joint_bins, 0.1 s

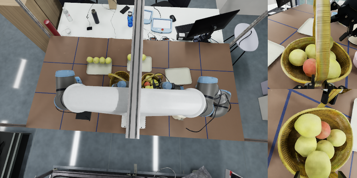R joints 18 -88 127 -77 84 -27, 326 -258 134, 33 8 -94, 91 23 34, 86. L joints -14 -124 -95 -142 -88 -20, 315 -74 129, 23 -67 -70, -92 -39 7, 22. Camera -171 -12 1587, 29 2 -96, 5 -100 0

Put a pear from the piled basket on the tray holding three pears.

128 129 125 130 128 128 254 128 128 128 128 128 128 0
